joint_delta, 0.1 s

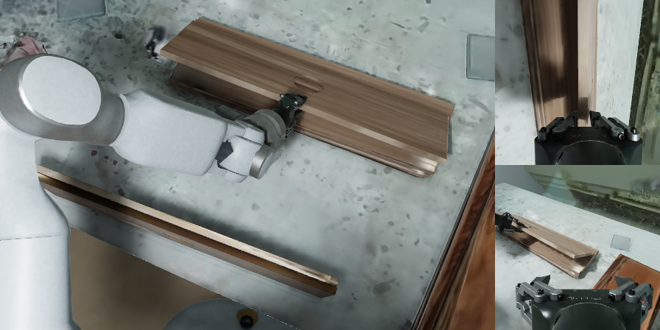R joints -143 49 111 122 54 -32 -50, 295 -458 339, 75 31 -58, 38 -93 -1, 102. L joints 147 75 -69 -97 123 -25 22, 590 -48 140, 65 -36 -67, 66 -17 73, 20. Camera 135 2 1151, 28 4 -96, 15 -99 0

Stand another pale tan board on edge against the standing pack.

L467499472544501514375480
